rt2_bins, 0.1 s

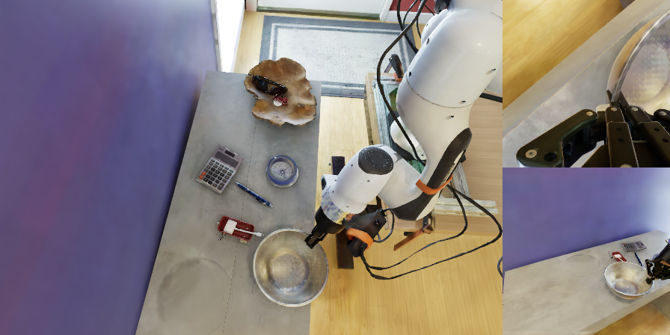R 321 367 68, 21 25 -95, 62 72 33, 3. Camera 470 595 937, 3 -46 -89, -100 -7 0

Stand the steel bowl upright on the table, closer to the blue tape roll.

0 128 128 128 128 128 128 254
